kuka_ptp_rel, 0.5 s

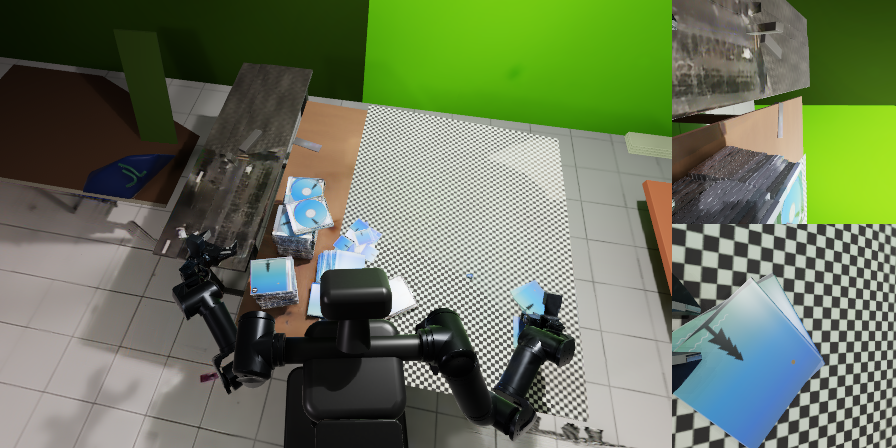R joints 31 -23 -53 -100 -1 49 46, 185 -668 20, 55 -16 -82, -24 -97 3, 29. L joints 3 11 38 -110 -3 31 -63, 464 429 183, 88 -38 -27, -39 -92 1, 107. Camera -170 34 1365, 49 0 -87, -2 -100 -1

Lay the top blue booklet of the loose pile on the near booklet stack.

R: PTP_REL {A1 4.48, A2 0.11, A3 -0.65, A4 1.05, A5 -0.58, A6 -6.49, A7 3.91}
R: GRIP(28.4)
